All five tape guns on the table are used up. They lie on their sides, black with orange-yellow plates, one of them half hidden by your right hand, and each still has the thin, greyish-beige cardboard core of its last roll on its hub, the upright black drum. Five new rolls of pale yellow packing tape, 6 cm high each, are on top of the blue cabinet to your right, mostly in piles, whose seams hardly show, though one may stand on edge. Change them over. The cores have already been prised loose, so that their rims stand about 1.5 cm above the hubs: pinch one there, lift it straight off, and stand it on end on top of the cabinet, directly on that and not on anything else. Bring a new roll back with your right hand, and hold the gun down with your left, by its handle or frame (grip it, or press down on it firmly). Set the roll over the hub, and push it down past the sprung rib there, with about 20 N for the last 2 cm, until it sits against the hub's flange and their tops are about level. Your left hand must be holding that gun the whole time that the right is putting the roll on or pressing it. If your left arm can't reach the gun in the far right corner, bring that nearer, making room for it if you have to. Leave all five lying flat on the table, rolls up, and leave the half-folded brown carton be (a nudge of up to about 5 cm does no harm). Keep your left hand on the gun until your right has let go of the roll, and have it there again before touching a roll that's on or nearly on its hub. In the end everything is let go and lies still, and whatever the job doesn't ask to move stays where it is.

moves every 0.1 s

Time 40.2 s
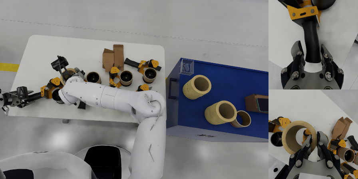C571 R430696341475571565584483551015e519631277 L362728316556576533523525406054e324635231

R429516446483502515490e460525493
R451510458487502510490e470518493
R471504475493501505490e482510495
R488502490497501502490e492504498
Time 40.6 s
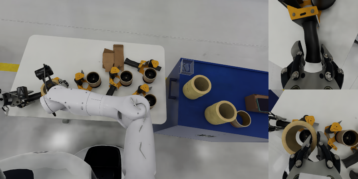C571 R412700327467577555587502550015e508638275 L362728316556576533523525406054e324635231

R498501498
hold
hold
hold
R499513499
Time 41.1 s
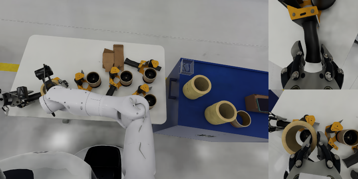C571 R411700327467577555587502549015e507638275 L362728316556576533523525406054e324635231

R498527499
R499530497
R500524497500499500490
R499518499
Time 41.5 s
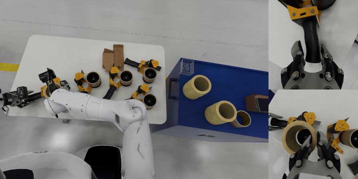C571 R411710327466576555587503549015e506643272 L362728316556576533523525406054e324635231

R500518498
R500521498
R500526498
R500518499500500500518e496512491
